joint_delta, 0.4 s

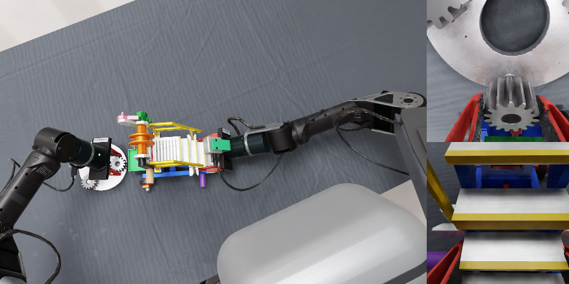R joints 3 146 -66 -67 -28 32, 385 19 50, 32 81 -50, 93 -37 0, 72. L joints -24 142 -97 -1 72 -108, 467 242 46, -12 -23 -97, 89 -45 -1, 42. Camera 217 68 923, 21 -10 -97, -44 -90 0

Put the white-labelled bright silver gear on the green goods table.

R500500500500500500460 L466489526482517483458
